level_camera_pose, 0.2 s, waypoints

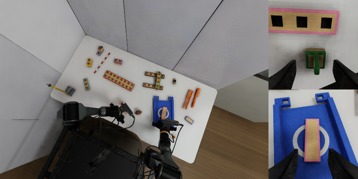R 211 1078 30, 17 72 68, 97 -1 -23, 44. L -121 1118 69, -1 100 0, 56 0 -83, 56. Camera 1151, 0 97 22, 100 0 0
R553769258517572568597499477044 L470779267499600500556500417056

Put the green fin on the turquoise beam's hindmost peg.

R553769258517571568597500476045 L470783267500600500556500417057
